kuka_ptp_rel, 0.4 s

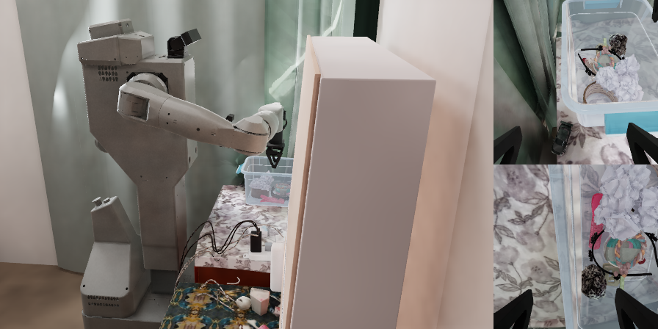R joints -79 -21 92 102 12 4 87, 466 100 208, -1 0 -100, 9 100 -1, 67. L joints -53 1 21 -155 7 44 18, 278 289 226, 84 -6 -53, -8 -100 -1, 89. Camera 560 -1747 873, -11 93 -34, 99 12 0

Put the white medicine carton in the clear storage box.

R: PTP_REL {A1 0.48, A2 -11.06, A3 2.35, A4 8.85, A5 2.72, A6 6.53, A7 -2.87}
R: GRIP(68.3)
L: GRIP(89.3)
